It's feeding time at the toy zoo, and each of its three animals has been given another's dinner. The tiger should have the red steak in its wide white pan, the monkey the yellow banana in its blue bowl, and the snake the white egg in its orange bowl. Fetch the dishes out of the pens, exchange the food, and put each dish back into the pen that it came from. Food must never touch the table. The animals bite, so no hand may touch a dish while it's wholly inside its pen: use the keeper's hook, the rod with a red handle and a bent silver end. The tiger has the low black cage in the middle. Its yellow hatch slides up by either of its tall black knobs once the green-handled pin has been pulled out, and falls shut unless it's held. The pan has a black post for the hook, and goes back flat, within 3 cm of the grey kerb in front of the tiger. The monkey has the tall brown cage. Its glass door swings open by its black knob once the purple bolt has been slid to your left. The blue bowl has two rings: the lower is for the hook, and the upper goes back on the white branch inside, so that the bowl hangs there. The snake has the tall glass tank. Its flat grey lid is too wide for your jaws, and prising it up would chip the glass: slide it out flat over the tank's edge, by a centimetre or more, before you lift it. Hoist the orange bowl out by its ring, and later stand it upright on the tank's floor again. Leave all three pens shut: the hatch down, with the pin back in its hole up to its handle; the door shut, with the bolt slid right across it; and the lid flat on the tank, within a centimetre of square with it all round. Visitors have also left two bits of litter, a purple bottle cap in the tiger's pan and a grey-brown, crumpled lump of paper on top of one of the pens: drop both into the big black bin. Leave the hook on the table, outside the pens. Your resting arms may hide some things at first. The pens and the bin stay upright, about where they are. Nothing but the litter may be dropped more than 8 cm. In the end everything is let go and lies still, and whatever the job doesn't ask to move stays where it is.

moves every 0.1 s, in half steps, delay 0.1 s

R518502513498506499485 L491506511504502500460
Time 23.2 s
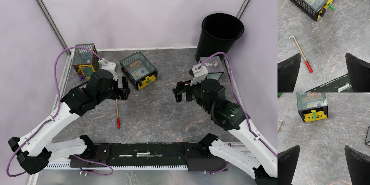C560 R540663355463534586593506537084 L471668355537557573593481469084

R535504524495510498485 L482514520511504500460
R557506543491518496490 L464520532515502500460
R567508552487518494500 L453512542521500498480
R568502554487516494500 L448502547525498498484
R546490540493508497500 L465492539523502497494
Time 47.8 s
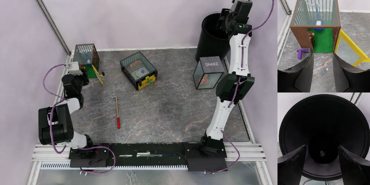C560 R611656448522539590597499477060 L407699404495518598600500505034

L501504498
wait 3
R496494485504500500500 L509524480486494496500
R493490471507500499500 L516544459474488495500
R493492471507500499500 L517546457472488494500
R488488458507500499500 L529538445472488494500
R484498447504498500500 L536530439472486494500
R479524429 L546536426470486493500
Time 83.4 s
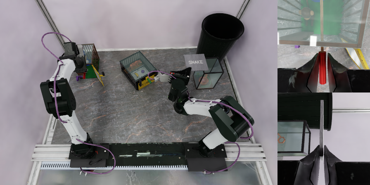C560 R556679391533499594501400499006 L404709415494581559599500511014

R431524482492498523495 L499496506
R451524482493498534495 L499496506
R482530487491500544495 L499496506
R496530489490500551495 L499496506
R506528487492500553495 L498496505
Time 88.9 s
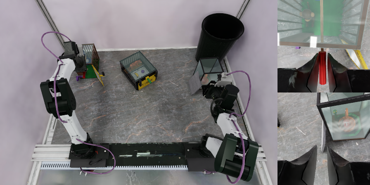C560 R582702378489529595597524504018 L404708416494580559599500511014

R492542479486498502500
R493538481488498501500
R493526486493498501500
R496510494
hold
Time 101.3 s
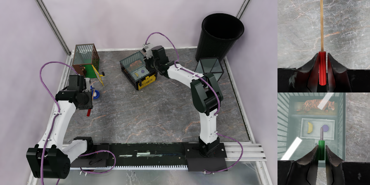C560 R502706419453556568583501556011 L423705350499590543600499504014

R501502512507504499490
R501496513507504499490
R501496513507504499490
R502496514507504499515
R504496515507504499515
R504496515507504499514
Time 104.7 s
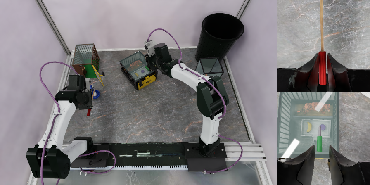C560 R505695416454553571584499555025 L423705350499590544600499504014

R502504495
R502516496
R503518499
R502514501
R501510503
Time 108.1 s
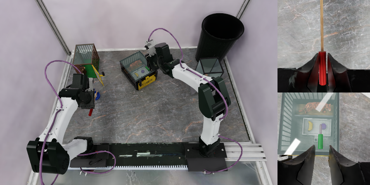C560 R506696415454554570583499555025 L426707351501592540600499499014

L510504498497506501490
L510506498497504501490
L507504499
L505504498
L503506497
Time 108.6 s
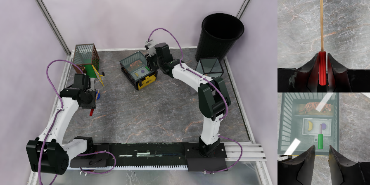C560 R506696415454554570583499555025 L427707351502592540600499498014

L503506497
L501506498
L501504498
L498504499
hold
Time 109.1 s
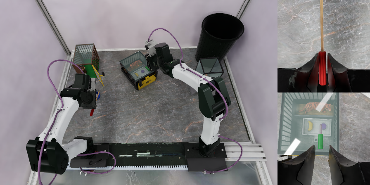C560 R506696415454554570583499555025 L427708351502592539600499497014

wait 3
R508492486496500498500 L503486499507498499490
R517484472493500497500 L506472501516498498490
R528438458496500498500 L516442503532498497490
R538390445502500501500 L522416505546498494490
R546356437511504505500 L531400509554498487490
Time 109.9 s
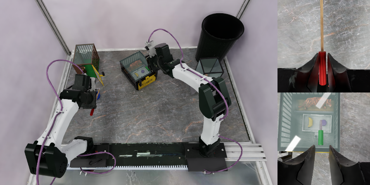C560 R508694412455558568583500555025 L429702351502587549600500496014

R547346435518508508500 L537396515556496483490
R530386437525510513500 L552418530542494470490
R515438437527510514500 L568442544529494460490
R503484453519508511500 L556464542516494463490
R487488461528510517500 L564472553513494457490
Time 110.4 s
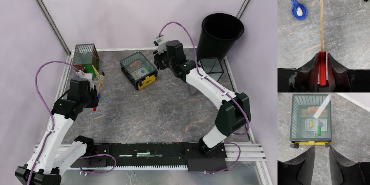C560 R515675401455546577585497552025 L436689354511572568599489496014

R482472468540512524500 L574470560513494451490
R485460474536512523500 L565470551513496457490
R486442472544514529500 L572472554513496451490
R486430476551518534500 L577478554510494448490
R489446460556520536500 L584482562509492441490
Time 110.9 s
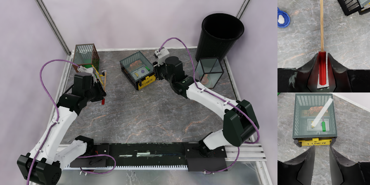C560 R513680393457529585588495547025 L447687363523566572594466501014

R488450453556520536500 L590494564505492439490
R488444458560520538500 L590494564506492437490
R494438460562522539500 L588486563509492436490
R497426468561524540500 L589474566513492436490
R497424477558524541500 L588466568514490434490
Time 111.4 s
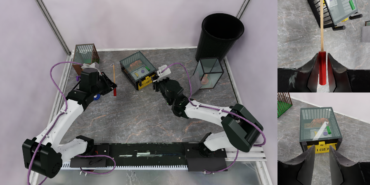C560 R510682383461499592592495539025 L461687375536555575578438507014

R487420514546516534500 L584464566515490437490
R481416542534508526500 L578464566515488437490
R483422543522504519500 L558468548513492451490
R488446536513502510500 L552468550514488449490
R492484523503500499500 L552466554514486449490
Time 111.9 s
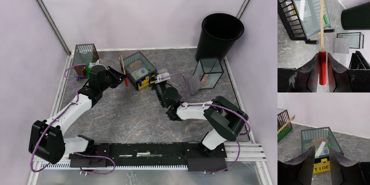C560 R507674387469478593595501532025 L474683386545539581556418508014

R492506514498498495500 L561460560517486446490
R491506511496498494500 L563454561517488446490
R490498508 L550446551519490452490
R489494506 L549430553521490448490
R489492506 L548422554524490447490
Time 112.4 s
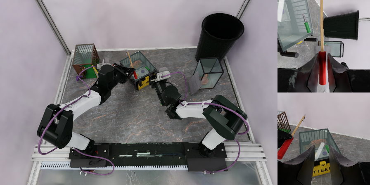C560 R508676388470480593595500531025 L484683395547526584535407509014

R489488506 L544422548523490453490
R489488504 L542430543521492457490
R492492503 L535436535519492462490
R497498501 L531442534517494466490
L525450527513496471490
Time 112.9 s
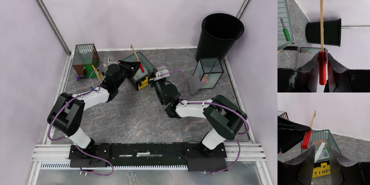C560 R506674389468480593595500532025 L492679403546512588515401506014

L521454521513496475490
L513456515513496480490
L513462510512498483490
L511470509510500487490
L513474510509500489490
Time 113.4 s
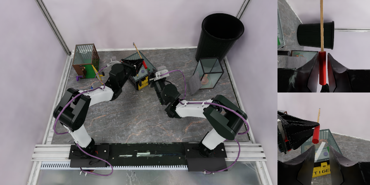C560 R506675389468481593595499533025 L496678407545507589506400505014

L515478511509500489490
L514478508509500491490
L509474504509500491490
L505470502509500491490
L504466502510500492490
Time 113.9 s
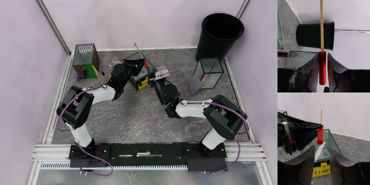C560 R506675389468481593595499533025 L497679408545507589504400505014

L504466502510500493490
L504468500510500493490
L503472499509502495490
L501482498506502496490
L500490500
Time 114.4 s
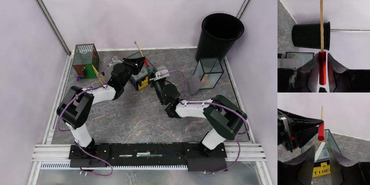C560 R506675389468481593595499533025 L498676409545502589501400502014

L500496500
hold
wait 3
R495500506
R492504514499498497500
R483500528
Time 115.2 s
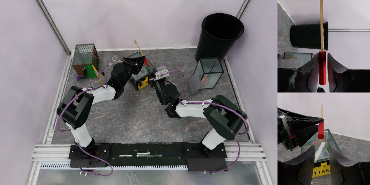C560 R506674389468480593595499532025 L498675409545501589500400501014

R478500539
R480504530
R480512526495496496500
R483516523494496495500
R482514525495496498500
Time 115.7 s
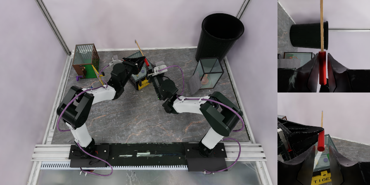C560 R504672394468478592595500532025 L498675408545501589500400501014

R484514526495498498500
R485514519495498498500
R486514518493498497500
R486514516495498498500
R489514515494498499500
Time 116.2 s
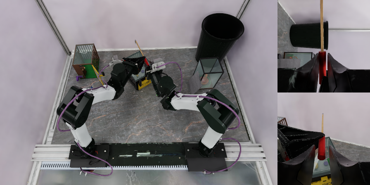C560 R502670399468478592595499532025 L498675408545501589500400501014

R491516511495498498500
R493514506497498497500
R495512502496498498474
R495512502496500498474
R495512502496500498484
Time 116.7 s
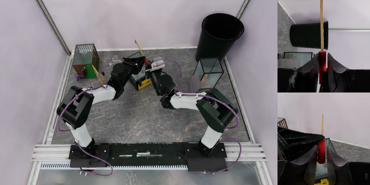C560 R502670400468478592595499532013 L498675408545501589500400501014

R495512502496500498487
R495512502496498498487
R495512502496498498487
R495512502
R495512502
R497512503
R497510501
R498508499
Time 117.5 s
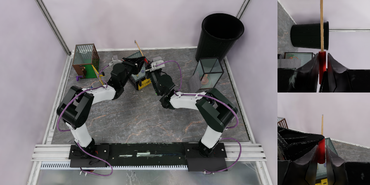C560 R502671400468478592595499533013 L498675409545501589500400501014

R498508499
R498508499
R498506499
R498506499
R498506499
R498506499
R498506499 L500496500
R498506499 L500496500
R498504499 L500496500
R498504499 L500496500
R500504500 L500496500
R500504500 L500496500
R500504500 L500496500
R498504499 L501496498
R498504499 L501496498
R500504500 L501496498
L500496500
R500504500 L500496500
R500504500
R500504500 L501496498
L501496498501500498533
L500496500501500498533
L500496500501500498530
R503486499505502504490
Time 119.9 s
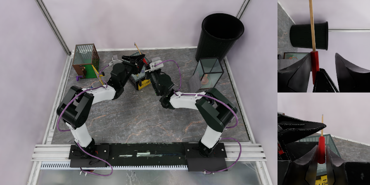C560 R501674400467483593594498533013 L498675409545501589500400501045

R503482499506502505490
R503484497506502505490
R517500481506496492490
R532518464506492476490
R550522443507488466490 L490510483497498501500
R564522430506486457490 L476514470497496501500
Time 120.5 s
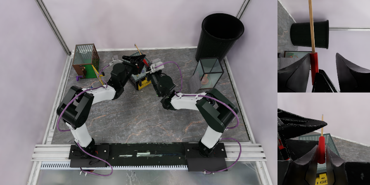C560 R503675397462482591593491537013 L499676407548502588501400502046

R561518437505486460490 L469516462499494502500
R562518440505486459490 L455516445498492505500
R560508439510484463490 L450520431496492509500
R559504437511484466490 L448530426493492515500
R561504433511484466490 L456544437491494525500
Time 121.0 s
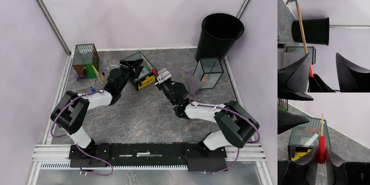C560 R515681384451493587584469545013 L493675398546501589501400501046

R561506433509482465490 L470560449486496535500
R557514436507482464490 L479578460480496544500
R558520434506482461490 L484578471479496552500
R557526431505480460490 L486568476480496555500
R554532432504480462490 L489556484484496554500
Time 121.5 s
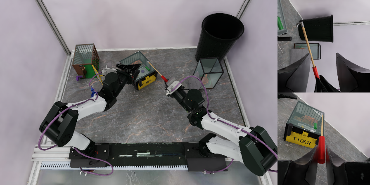C560 R526680374442497582573453550013 L491676392546507589513401501046

R557534431505480459490 L490544487486496555500
R555540431507480455490 L489538486487496558500
R543542443503482460490 L485540485488494552500
R522538455508484458490 L482546481486494555500
R503530469512484455490 L481550478486494560500
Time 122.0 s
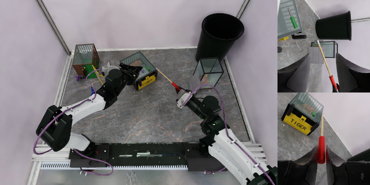C560 R538680361435503576556434550013 L491678389542522588539408505046

R492532479514486449490 L481552478483494567500
R489518484521488448490 L479552478484494570500
R482506487523486449490 L476556476483494573500
R482498492526486448490 L471566476482494575500
R483498494526486448490 L469572475480494579500
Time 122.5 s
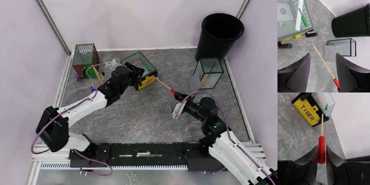C560 R534688357430521568527419552013 L493679386534536587563423507046

R483506494524488447490 L467576476480494579500
R484514493524488447490 L466574474481494581500
R484516493524488447490 L464566473482494580500
R484510497525488450490 L462562472484494580500
R483502499526488452490 L458558472484492580500
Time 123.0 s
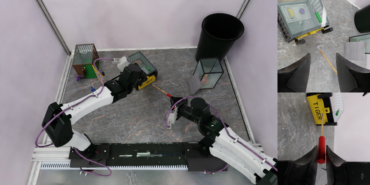C560 R529695353430536562495412547013 L494683384521548585584446510046

R477510503524492465490 L455556473484492580500
R471520507524494476490 L453552472485492583500
R461526513517500490490 L457548474486494579500
R453530516512504503490 L459544473487494578500
R461524518508504506490 L465550486489496568500
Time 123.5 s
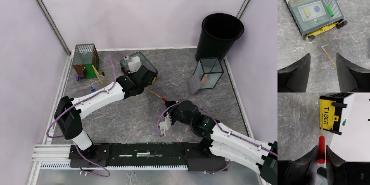C560 R523703351434549557471413540013 L496687381504556583597476511046

R470512517507504510490 L467552501492496558500
R484490517508506512490 L460560511494496543500
R490476513510506513490 L457558513496494533500
R495476511508506512490 L459550514497494525500
R497480507507506510490 L459550514497494521500
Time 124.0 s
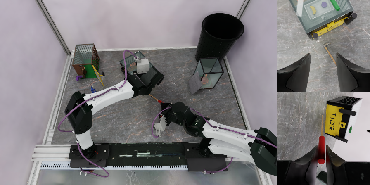C560 R519709352434551556468414541013 L498692382497558582599493509046

R499482508507506510490 L454558514496492523500
R499482506505506509490 L453562512494492524500
R499484506505506509490 L457560509492494523500
R501490503504504506490 L456556505493494521500
R502494501 L459554504494494519500
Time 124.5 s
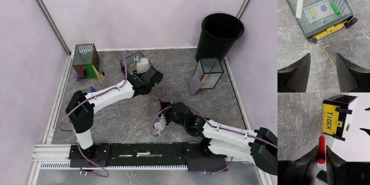C560 R518707353434547558472412539013 L497695385496556582599492511046

L463554503494492517500
L466548502494494519500
L465548500494494519500
L462546496493494521500
L459544495493494521500
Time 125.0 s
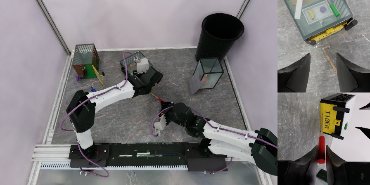C560 R519707353434546559474412539013 L498696386496555583599490511046

L457544494490494522500
L457546494490494522500
L459542495491494520500
L466532493494494519500
L478516495496496514500
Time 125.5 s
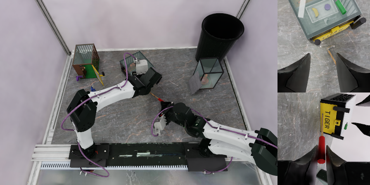C560 R519707353434546559474412539013 L494701386491558581599497513046

L490500498499498506500
L496494498
L502492501
L504492502
L504492500
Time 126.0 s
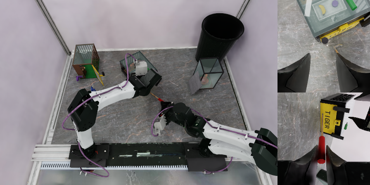C560 R519707353434546559473412539013 L492702385488558580599502514046

L504492500
L504492500
L504492500
L504492500
L504492500
L504492502
L504492500
L504492502
L504494502
L504494500
L504494502
L508500512502502496491
L509508524504502495491
L507520538504502495494
L501534551
L495548550
L495562541494502504500
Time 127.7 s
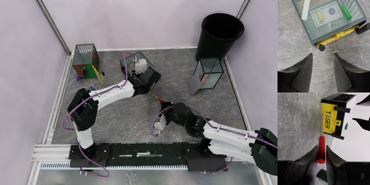C560 R519707353434546559473412539013 L492701391489554583599497515038

L497562525491504505500
L500558515491504505500
L499546506491504505500
L497542501491502505500
L496542498491502505500
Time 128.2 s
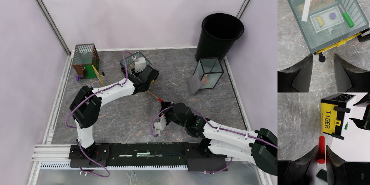C560 R519707353434546559473412539013 L492703395489554583599497515038

L496542498489502504500
L496542498489502504462
L496542498491502505462
L496542498491502505475
L496540498491502505500
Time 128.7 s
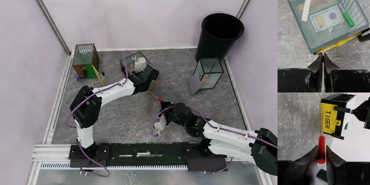C560 R519707353434546559473412539013 L492704395489554583599497515000

L495538498491502505500
L494538495490502507500
L493538490490502507500
L492538488488502508500
L492534483487502510500
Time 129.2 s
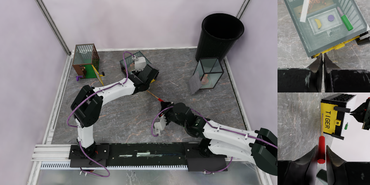C560 R519707353434546559473412539013 L492704397490553584599495516000

L491532481487504510500
L493530481489504510500
L491530481489504510500
L492512483489502510500
L492494483489502510500
L491474481489502510500
L489456480490502508500
L489448480490502507500
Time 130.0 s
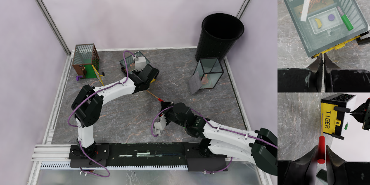C560 R519707353434546559473412539013 L492704396488556582599498515000

L492444483494502504500
L498446490
L505444498506500496500
L507444503510500493500
L510444507510500492500
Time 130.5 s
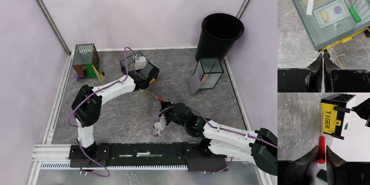C560 R519707353434546559473412539013 L490704393486561578599505514000

L510444507510500492500
L510444507510500492500
L510444507510500492500
L512446508513500490500
L513450510513500490500
L508458506510498492500
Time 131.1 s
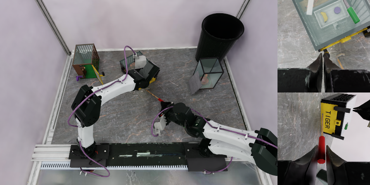C560 R519707353434546559473412539013 L490701394487561578599504514000

L506466507510498493500
L504478506507498494500
L498494504
hold
L499504502
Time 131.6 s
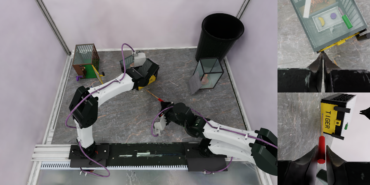C560 R519707353434546559473412539013 L491696394489558580599500514000

L499506502
L498508499
L498508499
L498510499
L496510498
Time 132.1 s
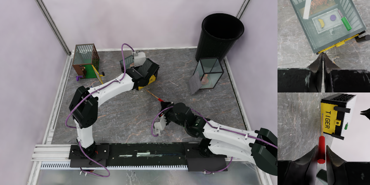C560 R519707353434546559473412539013 L491696395488557581599499515000

L497510497
L497510497
L497510497
L497510497
L499508497
L499506497
L500504500
L500504500
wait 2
L499516497499500502534
L498530495499500502534
